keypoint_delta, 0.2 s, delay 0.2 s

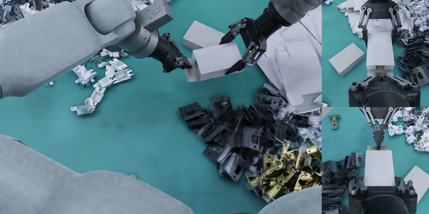R 139 781 492, -58 80 -15, -25 0 97, 70. L 58 773 472, 56 82 15, 25 1 -97, 0. Camera 875, -2 91 42, 100 2 0

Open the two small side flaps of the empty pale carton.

R500500500498500506502500494 L485527497520484504520484504
